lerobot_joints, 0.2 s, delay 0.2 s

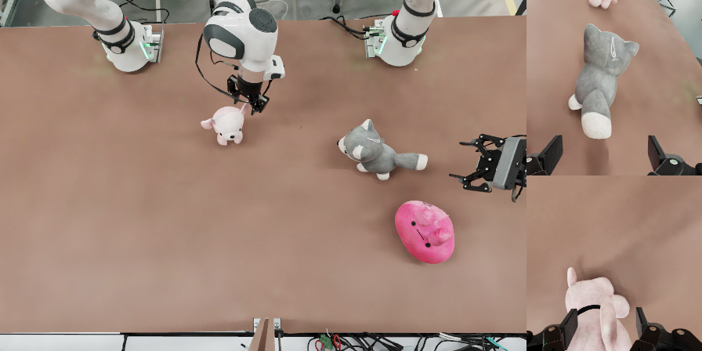R joints 40 21 21 -114 -18 124 -74, 308 -58 137, 4 -19 -98, 56 82 -13, 66. L joints 24 35 -12 -87 -20 82 114, 533 547 206, -47 -57 -67, -88 26 40, 89. Camera 875 27 1041, -34 -3 -94, 0 100 -3
{"right_j1.pos": 40.2, "right_j2.pos": 21.1, "right_j3.pos": 20.6, "right_j4.pos": -114.3, "right_j5.pos": -18.4, "right_j6.pos": 123.9, "right_j7.pos": -73.6, "right_grip.pos": 74, "left_j1.pos": 24.1, "left_j2.pos": 34.6, "left_j3.pos": -12.2, "left_j4.pos": -87.0, "left_j5.pos": -20.2, "left_j6.pos": 82.2, "left_j7.pos": 113.9, "left_grip.pos": 100}

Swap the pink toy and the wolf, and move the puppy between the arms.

{"right_j1.pos": 40.1, "right_j2.pos": 22.5, "right_j3.pos": 20.4, "right_j4.pos": -114.1, "right_j5.pos": -18.6, "right_j6.pos": 124.8, "right_j7.pos": -73.5, "right_grip.pos": 75, "left_j1.pos": 18.1, "left_j2.pos": 32.8, "left_j3.pos": -13.8, "left_j4.pos": -80.6, "left_j5.pos": -11.4, "left_j6.pos": 81.4, "left_j7.pos": 113.6, "left_grip.pos": 100}
